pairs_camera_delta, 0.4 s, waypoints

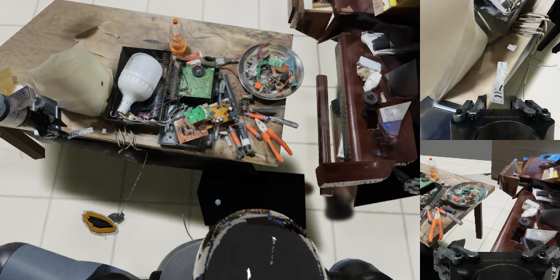R 510 49 874, -29 -50 81, 93 -35 12, 103. L -471 -32 1113, 32 21 92, 41 85 -34, 34. Camera 1061, 0 -36 -93

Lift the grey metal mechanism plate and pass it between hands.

L: position x=+3 y=+11 z=+21 rotation rx=-0.1 ry=-0.2 rz=-0.1 grip=-1
